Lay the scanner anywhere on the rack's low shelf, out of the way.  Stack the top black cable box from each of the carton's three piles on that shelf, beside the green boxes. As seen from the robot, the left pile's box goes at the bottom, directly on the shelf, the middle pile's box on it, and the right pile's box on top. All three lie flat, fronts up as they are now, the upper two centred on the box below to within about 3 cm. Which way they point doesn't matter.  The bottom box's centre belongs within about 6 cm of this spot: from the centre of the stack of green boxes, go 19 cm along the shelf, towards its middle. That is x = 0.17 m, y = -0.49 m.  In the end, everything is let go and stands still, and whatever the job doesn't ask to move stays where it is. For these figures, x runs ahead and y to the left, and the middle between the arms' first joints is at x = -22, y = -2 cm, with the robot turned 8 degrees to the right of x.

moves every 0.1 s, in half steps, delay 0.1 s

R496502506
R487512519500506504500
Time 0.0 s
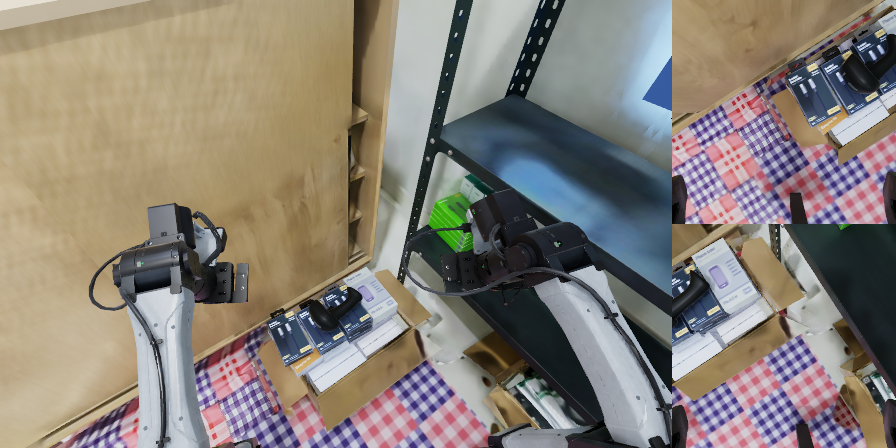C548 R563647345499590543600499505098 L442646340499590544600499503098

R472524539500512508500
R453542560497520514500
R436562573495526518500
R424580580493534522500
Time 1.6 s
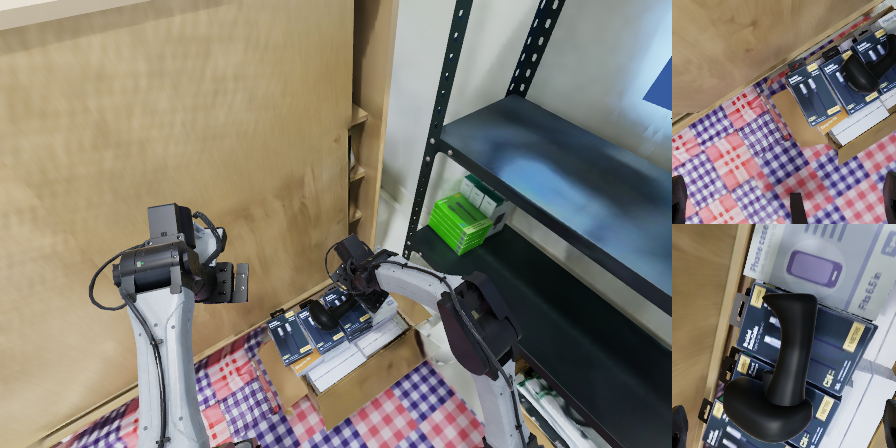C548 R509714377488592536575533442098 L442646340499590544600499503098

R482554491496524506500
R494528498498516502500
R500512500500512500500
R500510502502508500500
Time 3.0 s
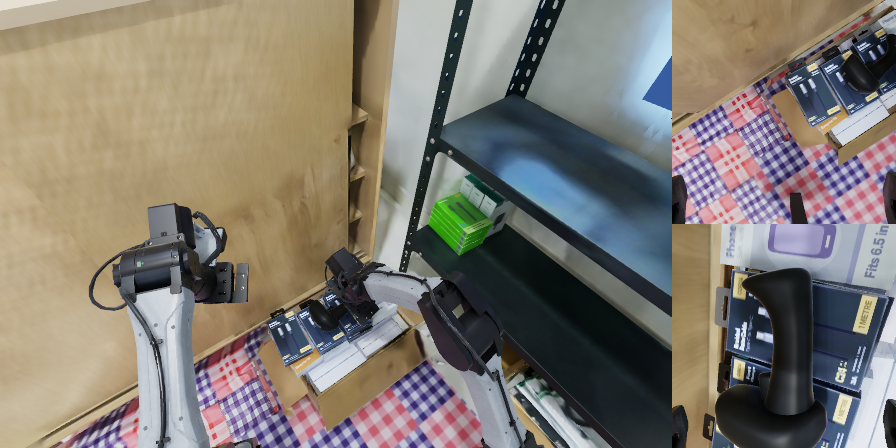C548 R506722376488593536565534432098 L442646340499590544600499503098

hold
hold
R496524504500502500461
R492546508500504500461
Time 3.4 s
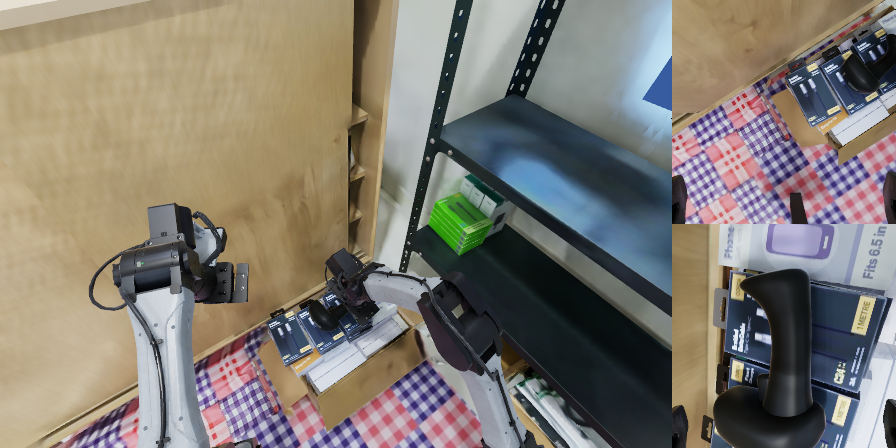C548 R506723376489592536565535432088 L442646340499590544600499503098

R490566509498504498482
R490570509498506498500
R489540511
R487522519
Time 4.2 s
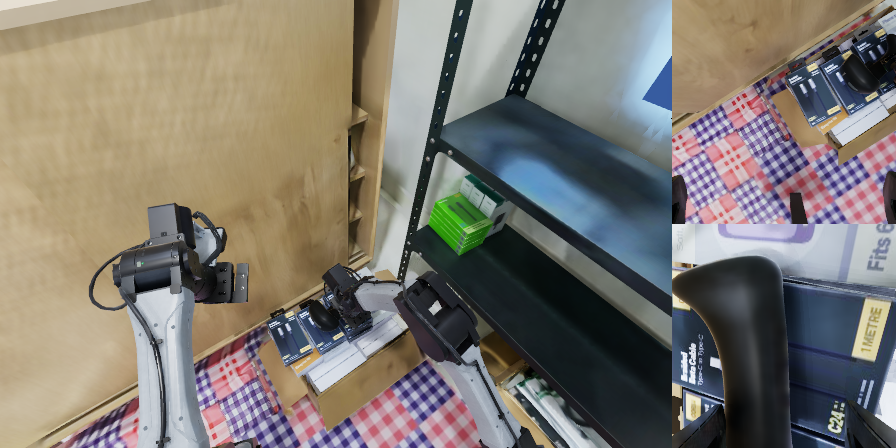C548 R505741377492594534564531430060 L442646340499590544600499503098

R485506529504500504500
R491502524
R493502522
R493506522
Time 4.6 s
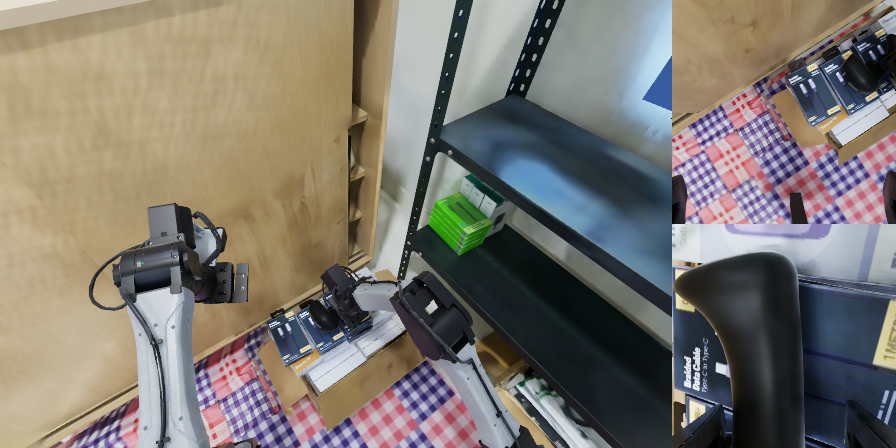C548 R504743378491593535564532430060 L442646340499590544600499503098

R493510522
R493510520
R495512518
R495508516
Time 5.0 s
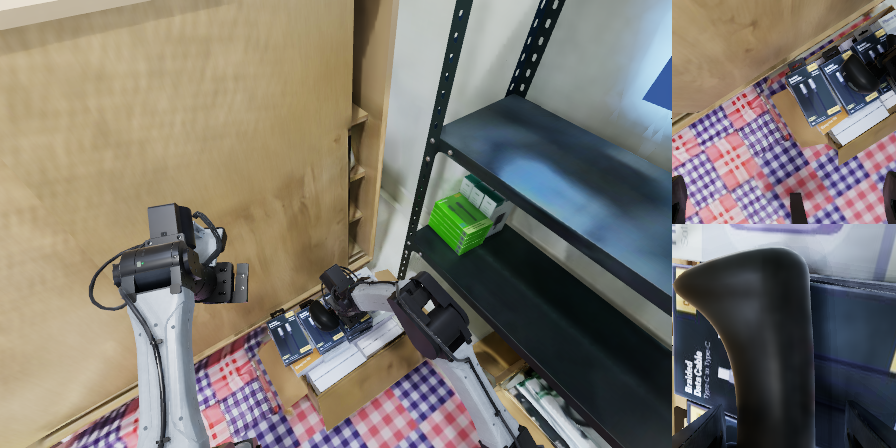C548 R502744380491593536563533430060 L442646340499590544600499503098

R497504512
R499502510
R501502510500500502460
R499502510500500502460
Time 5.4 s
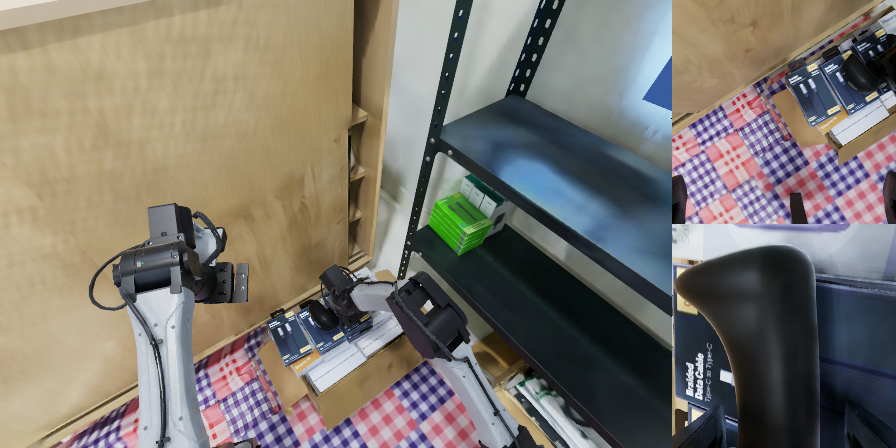C548 R502745381490592537563535430053 L442646340499590544600499503098

R506508502496500498460
R506506502496500498460
R506506502498500498460
R506506504
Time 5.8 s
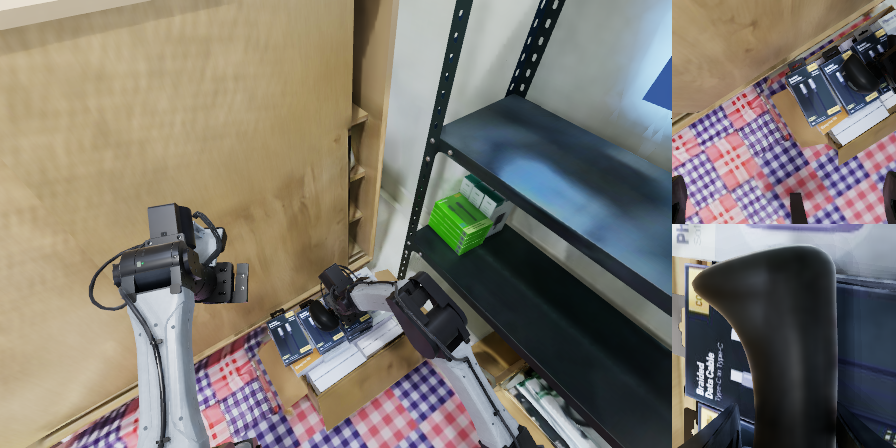C548 R501744381490592537563535431045 L442646340499590544600499503098

R506506502
R508506502
R508506502
R508506504
R508506502
R508506502
R508506502
R508506502
R506506502
R506506502
R506506504
R504504504
R506506504
R504504504
R504504504
R504504504
R504504504
R504504504
R504504504
R504504504
R504504504
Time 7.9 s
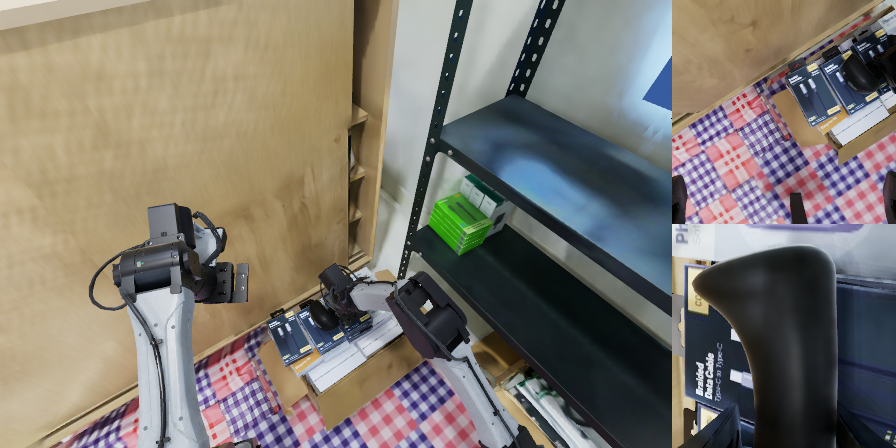C548 R501745381490592537563535431045 L442646340499590544600499503098

R506504502
R506506502
R506506502
R506480502
R506454502
R510408503
R512364505
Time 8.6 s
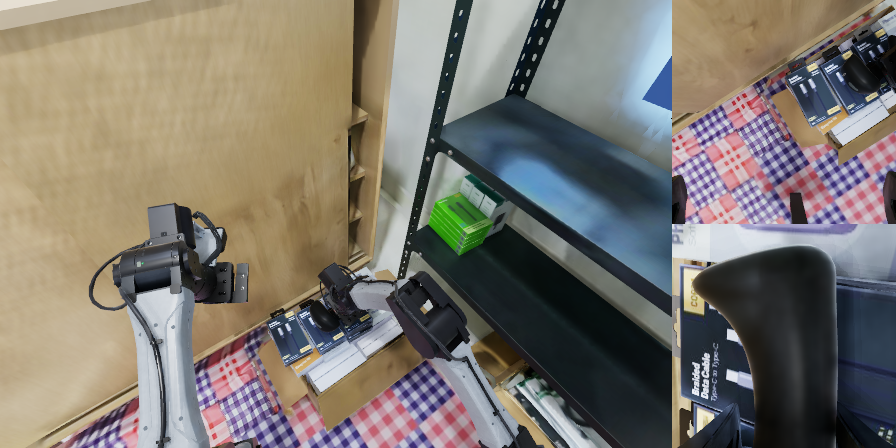C548 R503744380492594535564531430045 L442646340499590544600499503098

R536338506507510510490
R515348525517508517490
R537346518519516517490
R566366497515522513490
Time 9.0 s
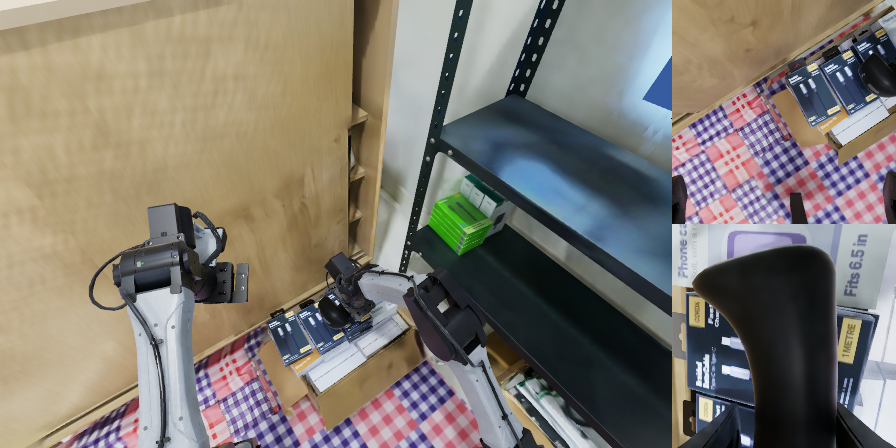C548 R510731378496595532562527427045 L442646340499590544600499503098

R597372481509528510490
R595378489513528511490
R582390496517526511490
R572406494516522509490
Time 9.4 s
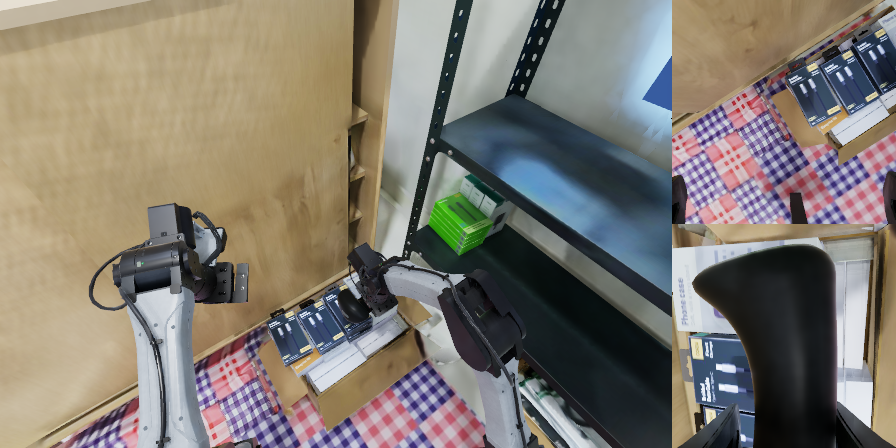C548 R525719374500595532553527419045 L442646340499590544600499503098

R552426493512516509490
R554432493512516509490
R563432491514516509490
R575428486514518509490
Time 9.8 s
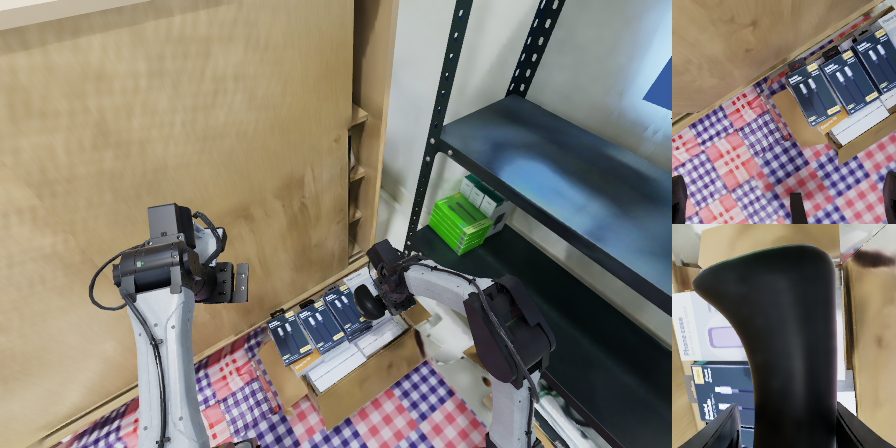C548 R536714371503595532546527415045 L442646340499590544600499503098

R556432493514516509490
R556436493514514507490
R561444487514514507490
R577446482512518507490
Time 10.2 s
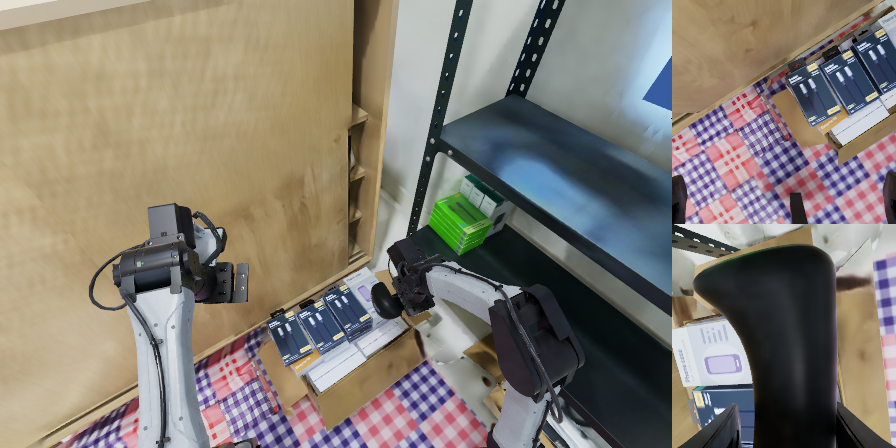C548 R547710369505595532538528412045 L442646340499590544600499503098

R561446489514514507490
R559448491514512507490
R563452485514512505490
R575454482512514505490
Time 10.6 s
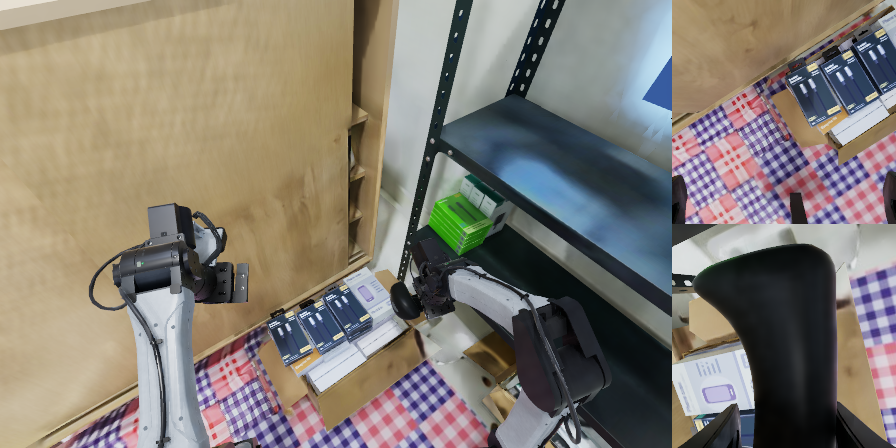C548 R559707366509594532529528409045 L442646340499590544600499503098

R555454487512508505490
R555456487514508505490
R559458483512508507490
R573458480512512507490
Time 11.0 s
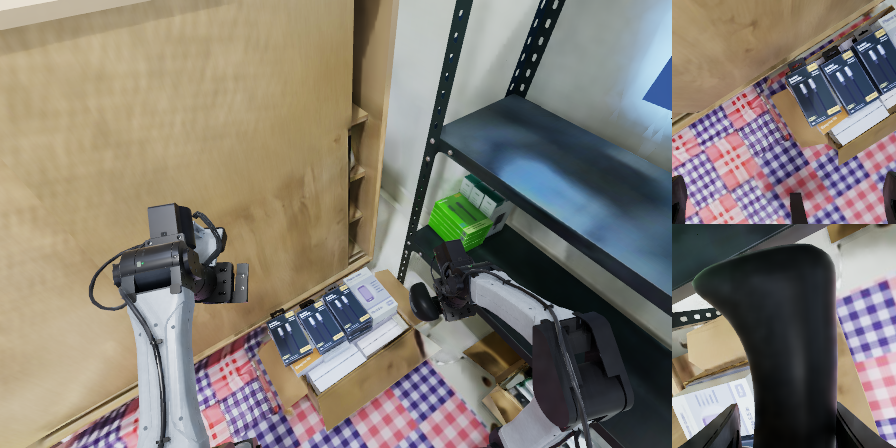C548 R571705362512594531521528406045 L442646340499590544600499503098

R553460487514506505490
R551462485514506505490
R557466481512506505490
R571464480512510505490
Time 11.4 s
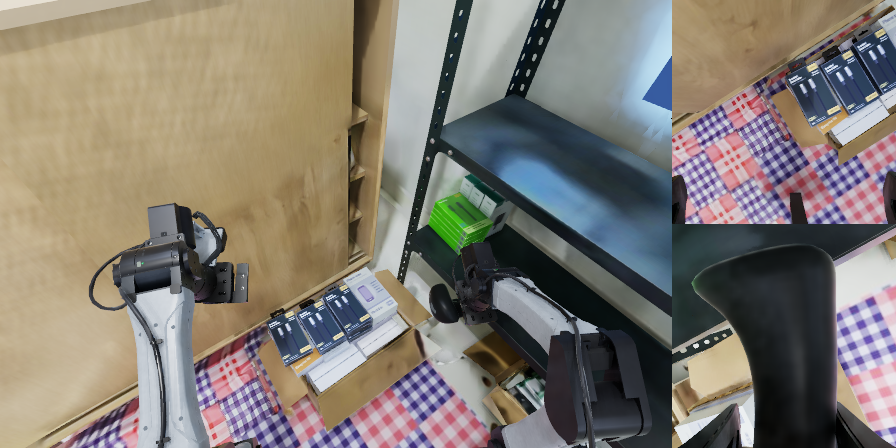C548 R583704359514594531513529405045 L442646340499590544600499503098

R551466485512506505490
R549468484512504505490
R555470481512506505490
R569472475512508503490
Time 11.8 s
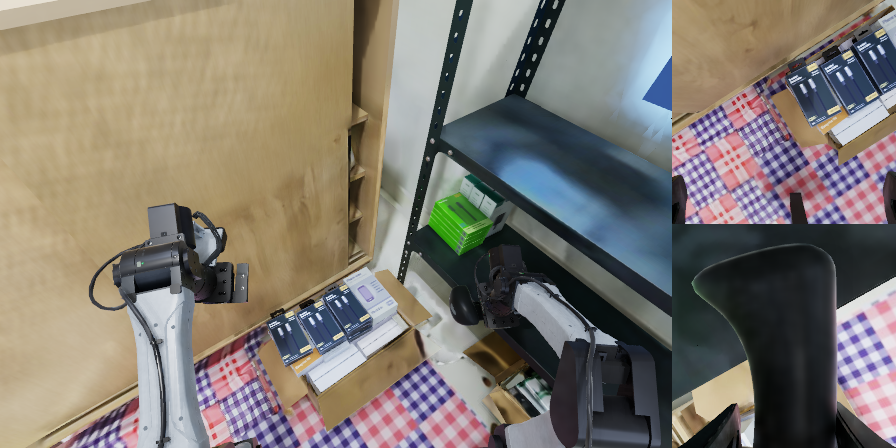C548 R595703356516594529505529404045 L442646340499590544600499503098

R549472482514504503490
R547474482514504501490
R553474483514506501490
R569474479514508501490
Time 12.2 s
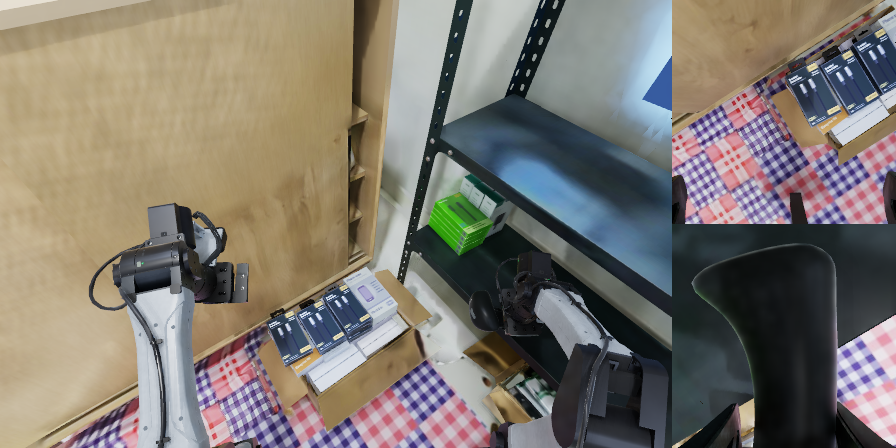C548 R606703351518595527497528404045 L442646340499590544600499503098

R553472487516504501490
R551474487516504499490
R555478485514504499490
R567480479514508499490
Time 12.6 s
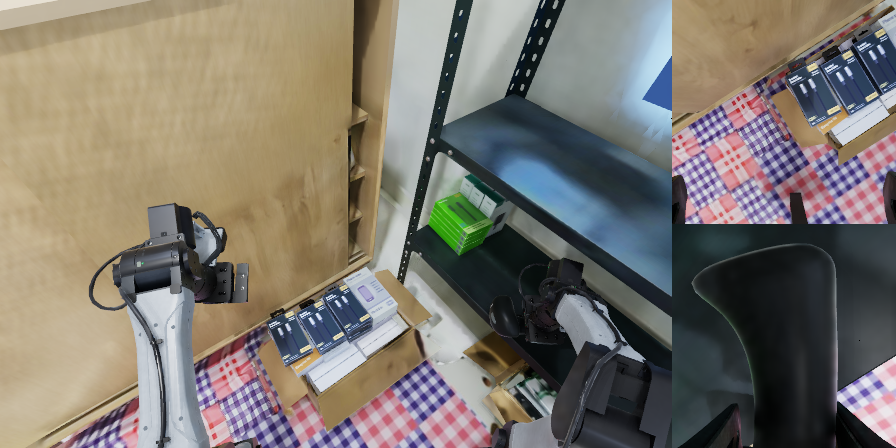C548 R617703346520595526489528405045 L442646340499590544600499503098

R551480487514504499490
R551484489512504499490
R555488487512504499490
R569490483512508499490
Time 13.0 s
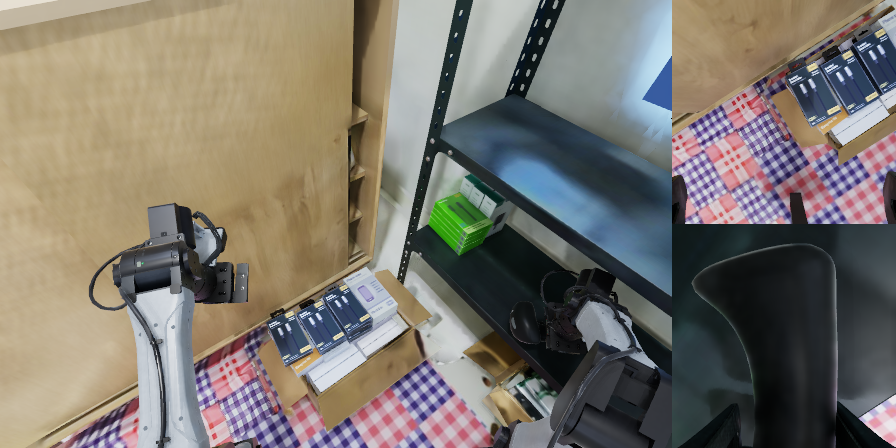C548 R628704341522594525481529406045 L442646340499590544600499503098

R554484493512504497490
R556486499512504497490
R560484505514504495490
R560482507516504495490
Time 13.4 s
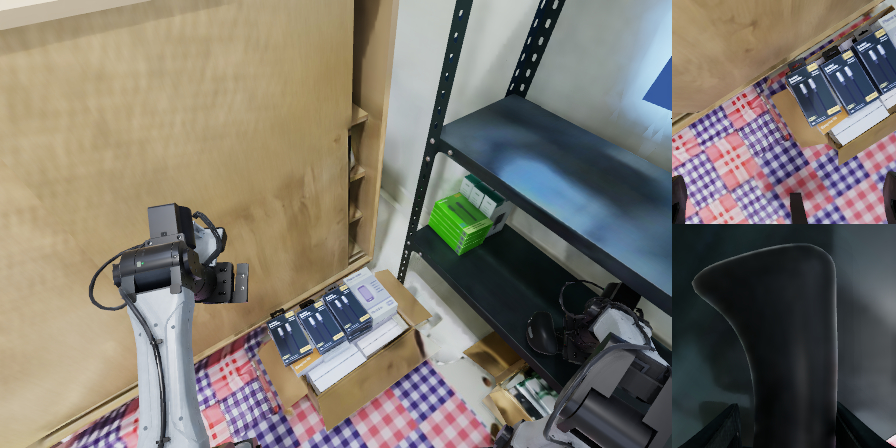C548 R637707335522595521474527407045 L442646340499590544600499503098

R551484517516500493490
R543484526516496493490
R537486528514494493490
R529478525514494493490
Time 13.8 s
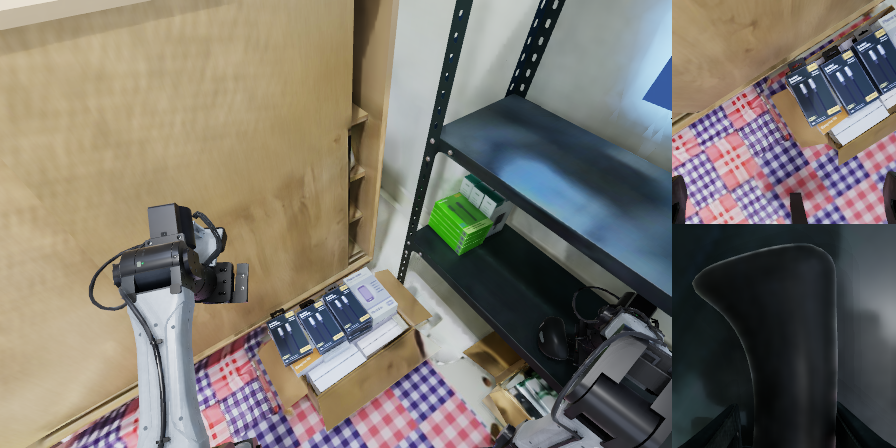C548 R644711333523595522471528409045 L442646340499590544600499503098

R525484523512494493490
R523488519510496493490
R521492519510496495490
R519496515508498496490
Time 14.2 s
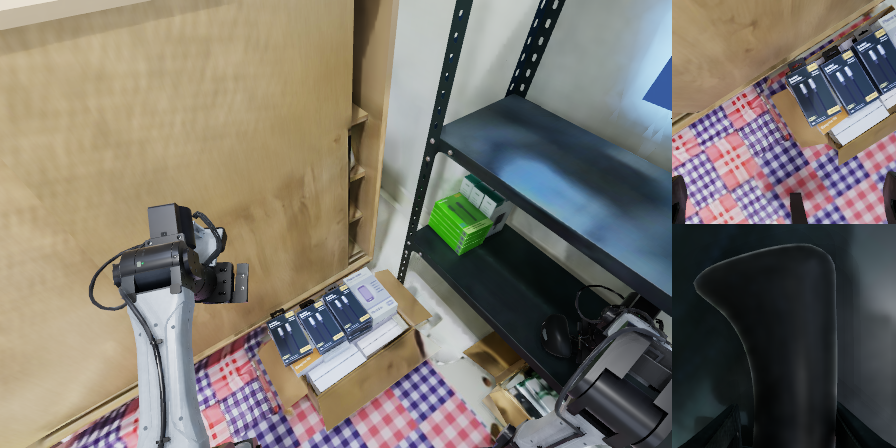C548 R646711335524594525472531409045 L442646340499590544600499503098

R517500513506498496490
R515506511506498498490
R512506507
R506506502
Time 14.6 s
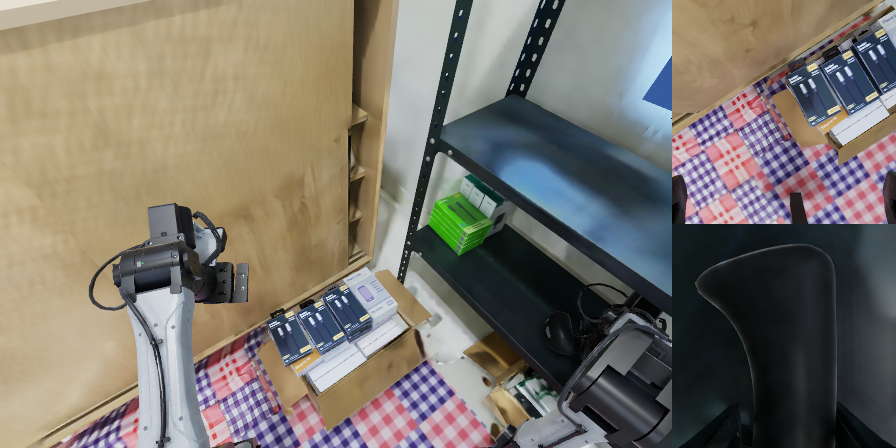C548 R649711337526593527473534410045 L442646340499590544600499503098

R500506500
R500506500
R500506500
R500506500
R500506500
R500506500
R500506500
R500506500502498502531
R500506500502498502531
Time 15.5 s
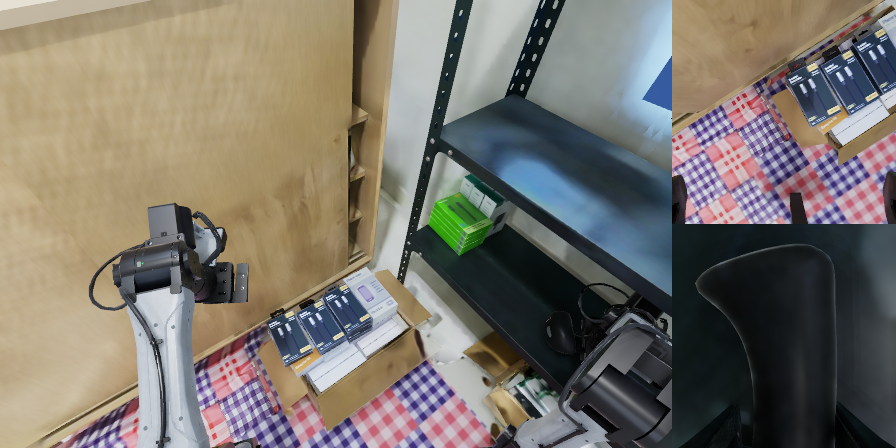C548 R649711337526593527473534410047 L442646340499590544600499503098

R500504500502498500525
R500496502
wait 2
R492476492506498492500
R485454483509498486500
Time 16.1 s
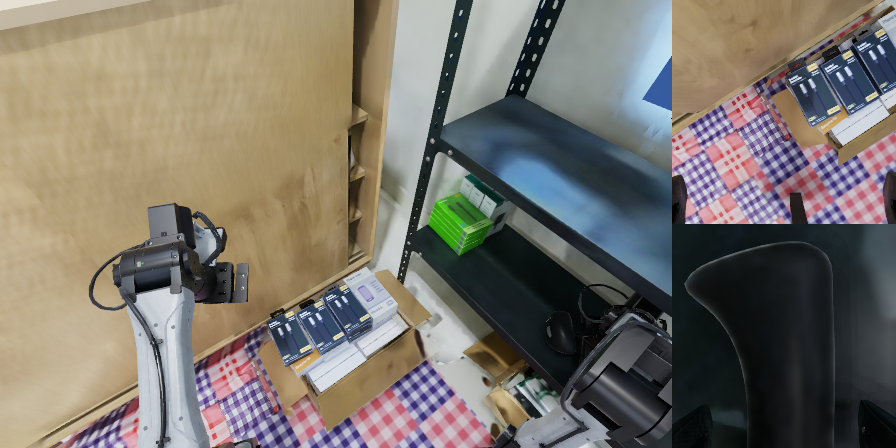C548 R649713337525593527473534410074 L442646340499590544600499503098

R467418470515496479500
R460382466522494469500
R445388481520484469500
R432418495513474475500
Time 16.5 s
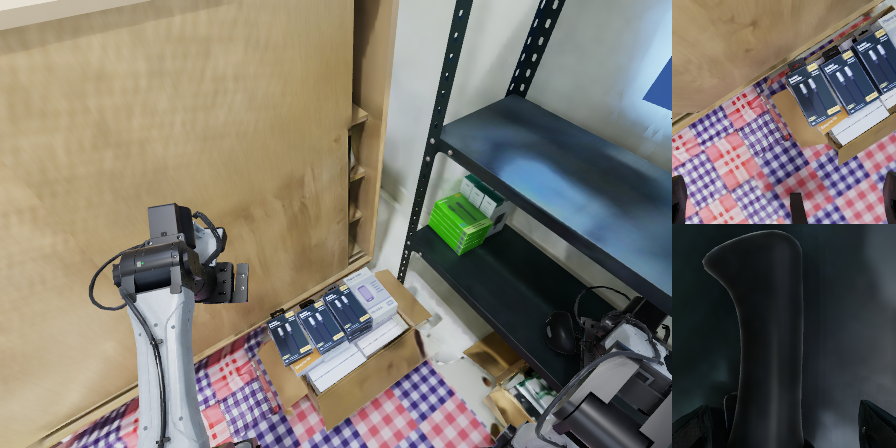C548 R644702332532589533477541412074 L442646340499590544600499503098

R422452504505468482500
R415464514503464486500
R415462520503464484500
R419464522505466484500
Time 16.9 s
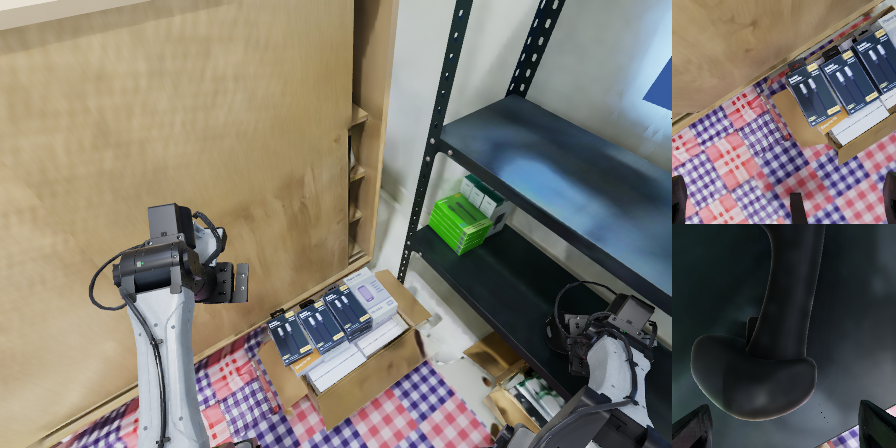C548 R631695332533586539494543410074 L442646340499590544600499503098

R421470526505466484524
R422478532505466484524
R424482534503468484511
R426488538503470484500
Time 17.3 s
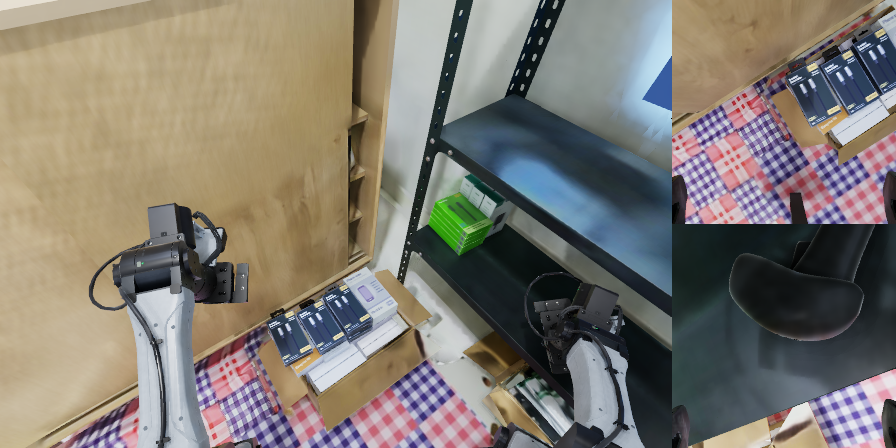C548 R618692338529584545515543411097 L442646340499590544600499503098

R430490543505472486500
R432492545505472486500
R458494530506484490500
R458496530504484492500
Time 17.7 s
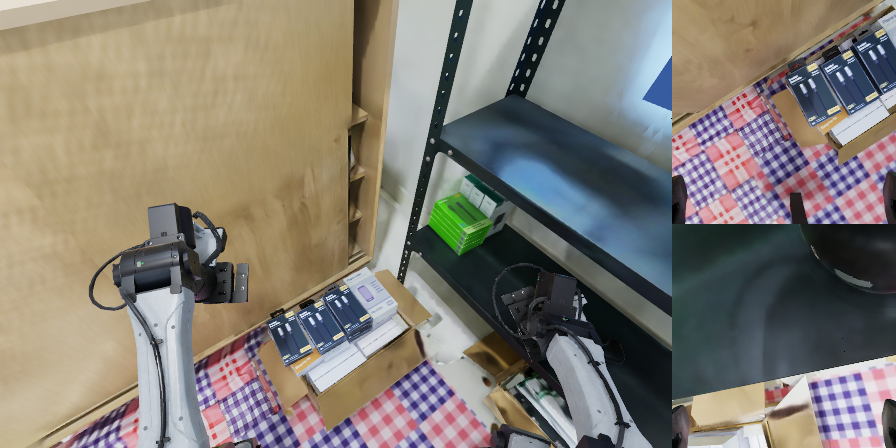C548 R606692345526583549534540415097 L442646340499590544600499503098

R448494537506480490500
R431496549506472490500
R427494548506472490500
R428494544506470490500
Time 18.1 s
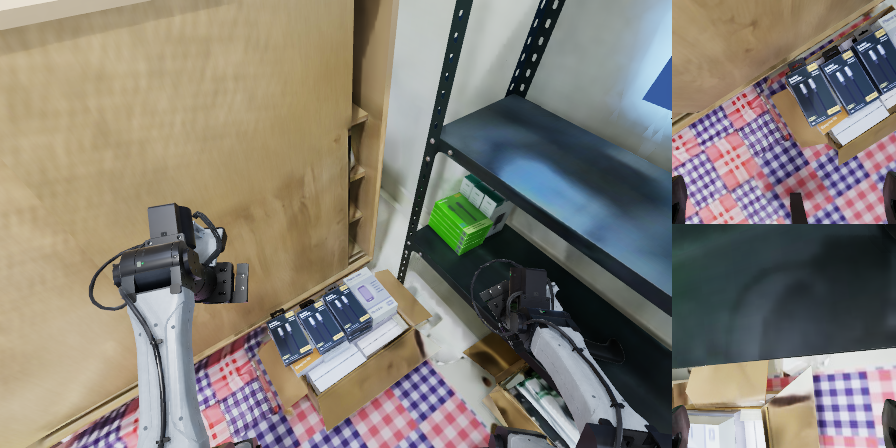C548 R596695351522583551547537420097 L442646340499590544600499503098

R430488545508472490500
R426484542511470489500
R422482542511468489500
R424480540513468489500
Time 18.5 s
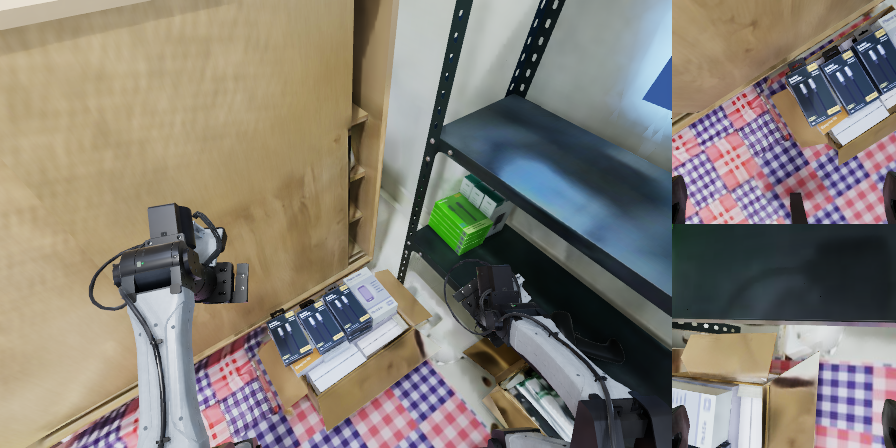C548 R584699356517584552562532428097 L442646340499590544600499503098

R422482534512468491500
R418486530512468491500
R419486526510468491500
R417490522510468491500
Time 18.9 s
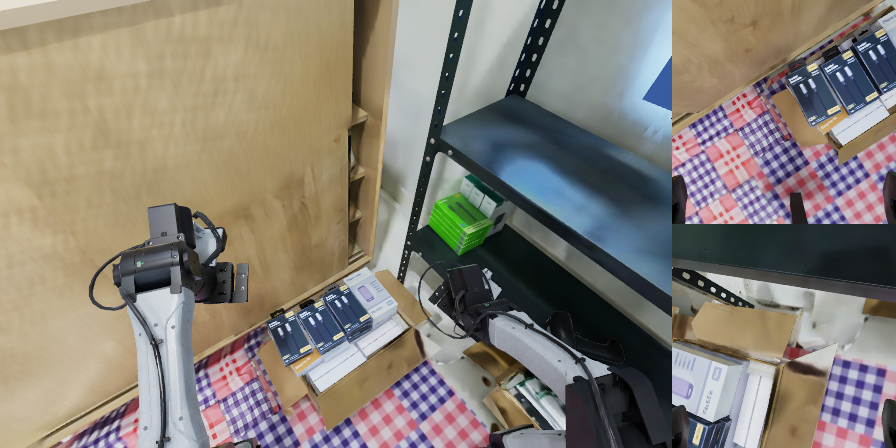C548 R571702359512583555575528441097 L442646340499590544600499503098

R415488520510468493500
R413490518510468493500
R413490514510468493500
R409492511510466493500
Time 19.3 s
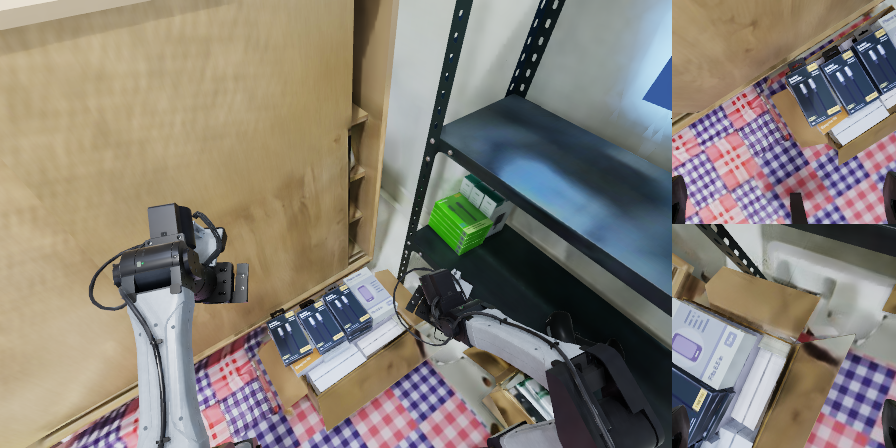C548 R558706359507583555586523455097 L442646340499590544600499503098

R409492509510466495500
R435484513512476497500
R433484511510476499500
R423486512510474497500
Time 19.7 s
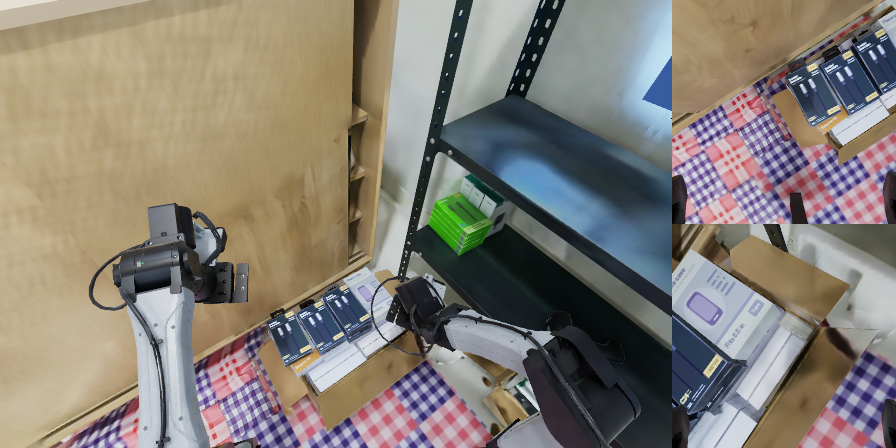C548 R546710358502583555593519469097 L442646340499590544600499503098

R405494509510468497500
R431486511510478499500
R431486509510476499500
R421486510510474499500
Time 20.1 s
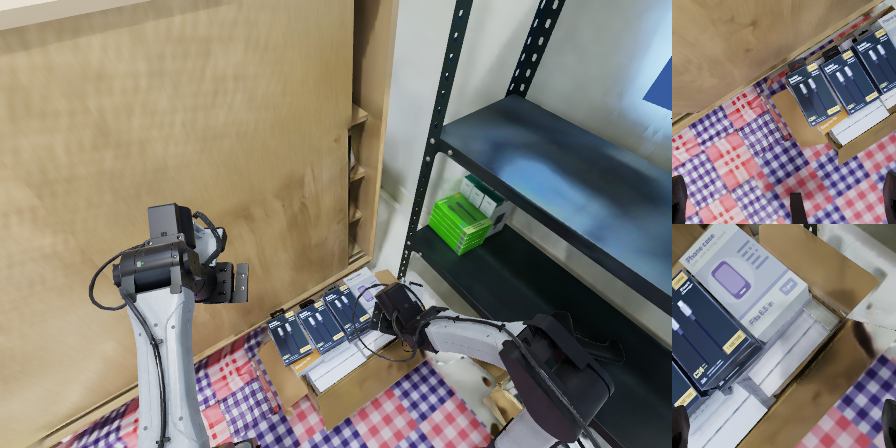C548 R536714357498584555597514482097 L442646340499590544600499503098

R404494507508468498500
R428488506508476500500
R428488506508476500500
R418488506508472500500
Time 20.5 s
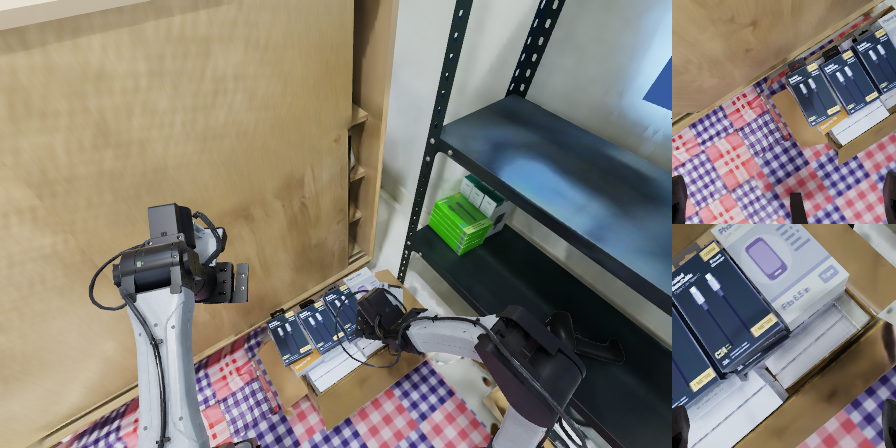C548 R526717356494584554599510494097 L442646340499590544600499503098

R400494505508466498500
R424488504508474500500
R424488504506474502500
R414490504506472502500
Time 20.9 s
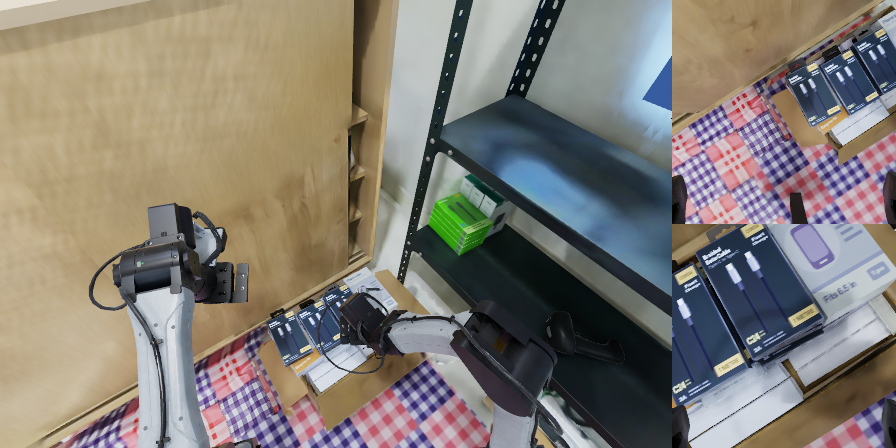C548 R515721356491584553600506508097 L442646340499590544600499503098

R396496501504466500500
R420490498504472502500
R420492498504472502500
R414496498502470502500
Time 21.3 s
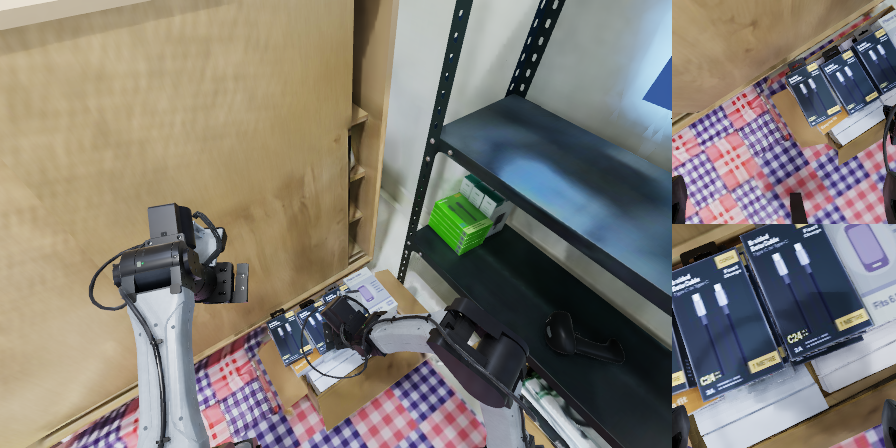C548 R505724355487585552598502520097 L442646340499590544600499503098

R396504493502464500500
R397512487500462498500
R397514485500464500500
R401516487500466500500
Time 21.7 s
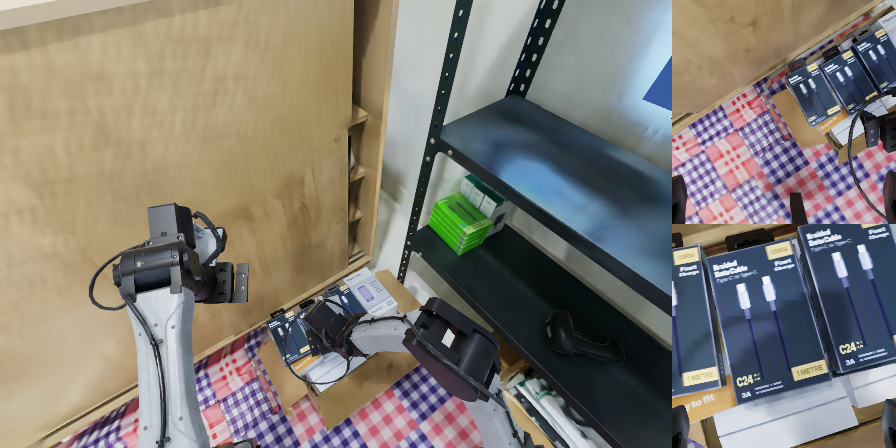C548 R492729355484586549594498535097 L442646340499590544600499503098

R405522485500474504500
R411524485500484506500
R421520486500490508500
R430510490501494510500
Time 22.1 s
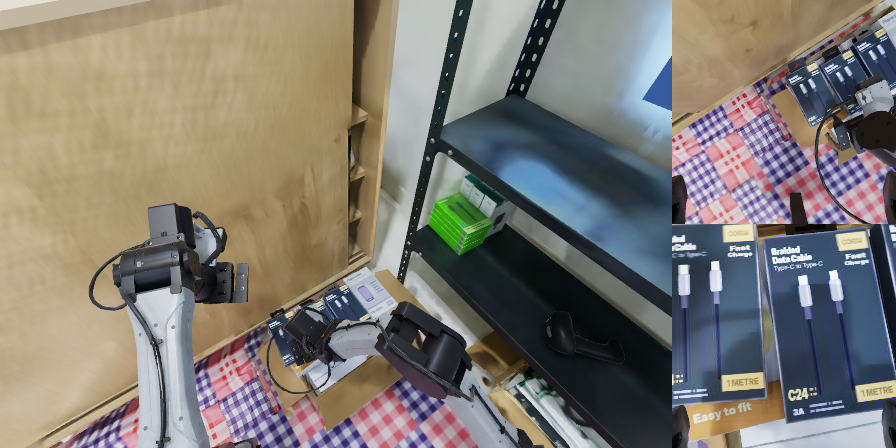C548 R481737353481587546589495545097 L442646340499590544600499503098

R446496495501496510500
R454492498501498510500
R456492498501500510500
R456492496501500510500
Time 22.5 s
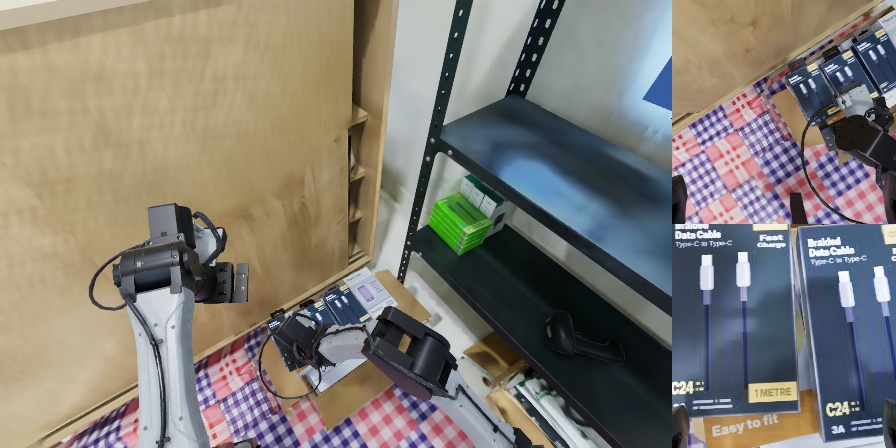C548 R476742352480587545588495547097 L442646340499590544600499503098

R460492494501500510500
R462490496501500510500
R464488498503500510500
R462488498503500510500
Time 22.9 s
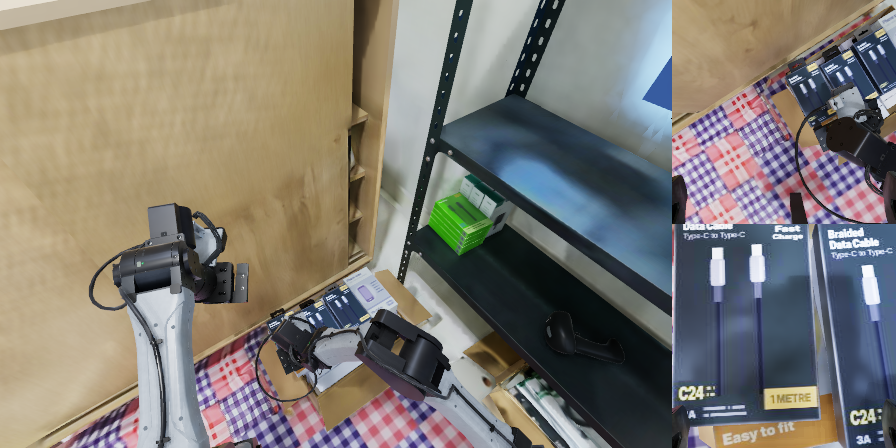C548 R474745351480587545588496547097 L442646340499590544600499503098

R462486498503500510500
R464480500503500510500
R468474502503500510500
R472472505503500510500
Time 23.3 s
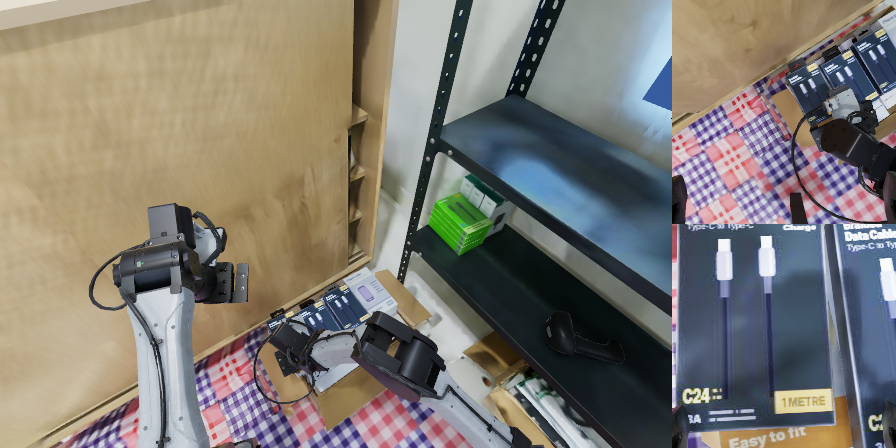C548 R472747350480587544588496547097 L442646340499590544600499503098

R474474503503500510500
R476476503504500508500
R476476501504500508500
R476476503504500508500
R476476501504500508500
R474474501504500508500
R474476501504500508500
R474476501503500510500
R476476501504500508500
R476476501504500508500
R476476501504500508500
R476476501502500508500
R476476501501500510500
R474476501503500510500
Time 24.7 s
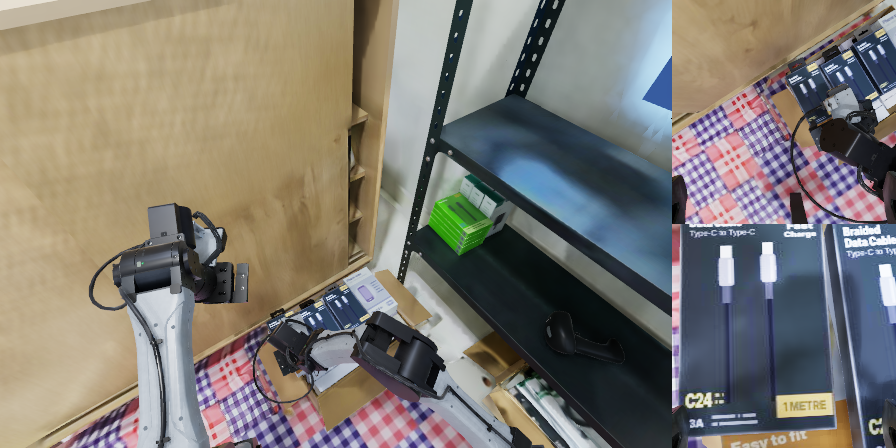C548 R472746351480587545588496547097 L442646340499590544600499503098

R476476501503500510500
R476476501501500510500
R476476499502500508500
R476476499501500510500
R476476501503500510500
R476476501503500510500
R476476501502500508500
R476478499502500508500
R476476501504500508500
R472482499503500510500
R470488496503500510500
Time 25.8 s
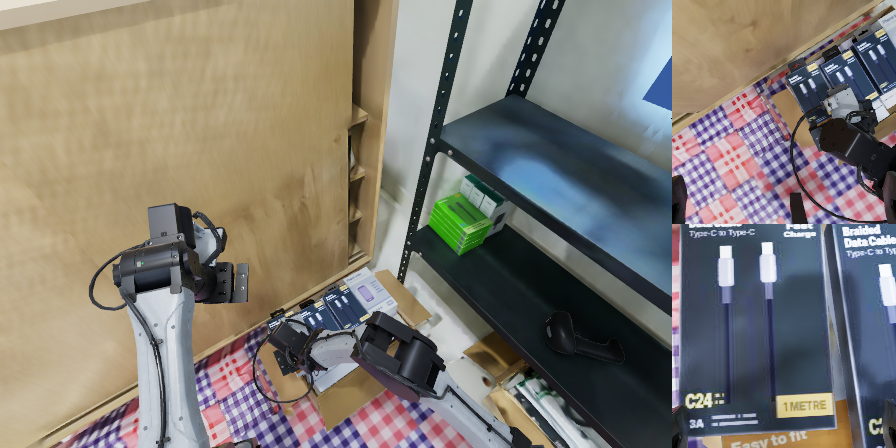C548 R472746351481587545588496547097 L442646340499590544600499503098

R470488494503500510500
R472484497503500510500
R472476501503500510500
R472474503503500510500
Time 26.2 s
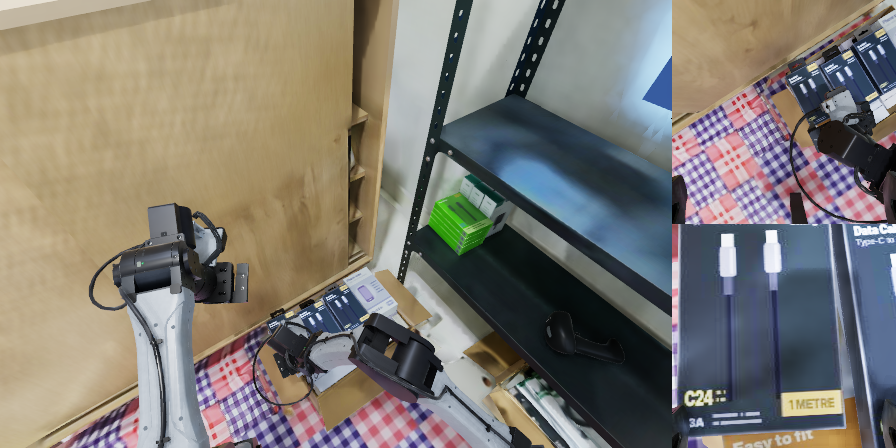C548 R471748350481587545588496547097 L442646340499590544600499503098

R474474503503500510500
R474474503503500510500
R474476503503500510500
R474474503503500510500
R474476503503500510500
R474476503503500510500
R474476503504500508500
R474474503503500510500
R474474503503500510500
R474474501504500508500
R474474501504500508500
R474474503503500510500
R476476501501500510500
R476476501502500508500
R476476501502500508500
R476476501501500510500
R476476501503500510500
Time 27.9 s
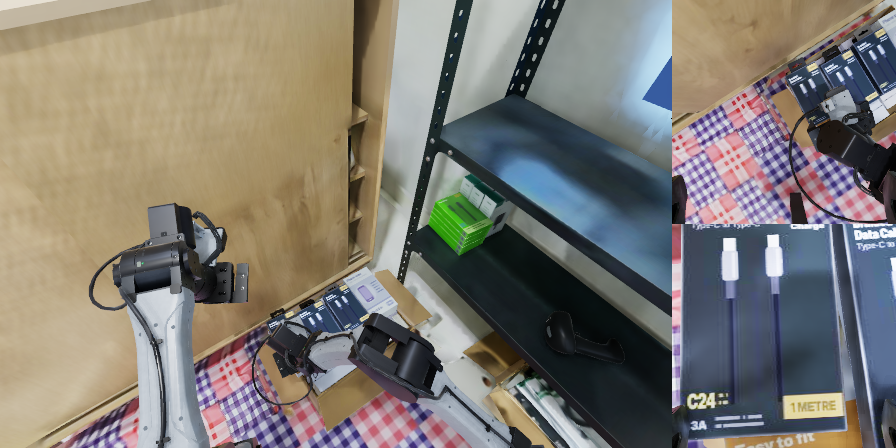C548 R471748350480587545588496547097 L442646340499590544600499503098

R476478501501500510500
R476478501501500510500
R476478501501500510500
R476476501501500510500
R476478501502500508500
R466478500502498508500
R456478500502496508500
R462482498502496508500
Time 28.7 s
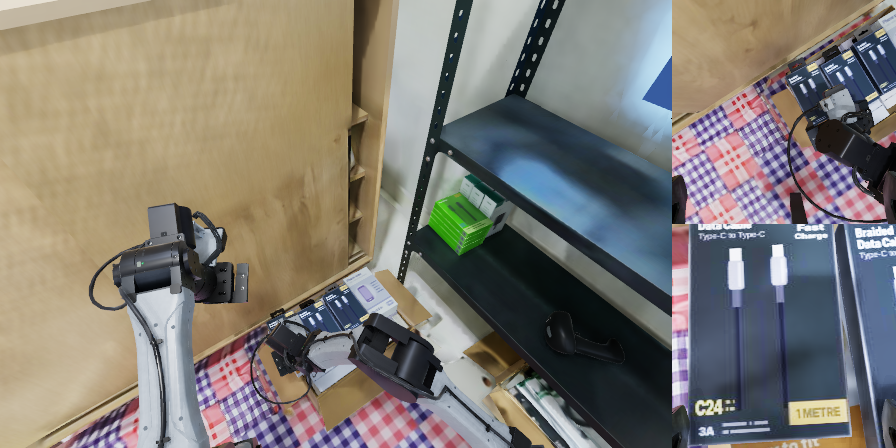C548 R469747351479587546588497546097 L442646340499590544600499503098

R470486494502498506500
R474488495
R476494497
R480498499
